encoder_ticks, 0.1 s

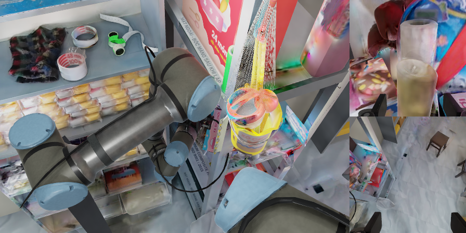R joints -74 -54 -112 -79 83 15, 371 -370 657, 46 0 -89, -1 -100 0, 88. L joints -99 -167 -115 76 125 -16, 567 235 122, 83 45 -34, 48 -88 1, 73. Camera -20 -288 1197, 37 43 -82, 75 -66 0
1211,1431,774,1154,2996,2219,88,918,146,737,2915,3474,1865,73

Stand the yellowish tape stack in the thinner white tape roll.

1211,1431,774,1154,2996,2219,88,935,136,763,2903,3463,1878,34
